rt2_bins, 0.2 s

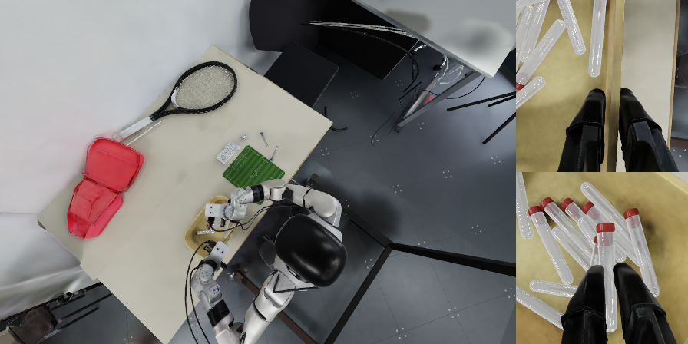R 297 95 55, 38 29 -88, 57 -82 -3, 10. L 210 190 50, 12 -54 -83, -99 -8 -9, 5. Camera 162 23 880, 15 -19 -97, -79 -61 0

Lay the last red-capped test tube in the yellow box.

0 128 129 119 125 131 128 183 128 128 128 128 128 128 255
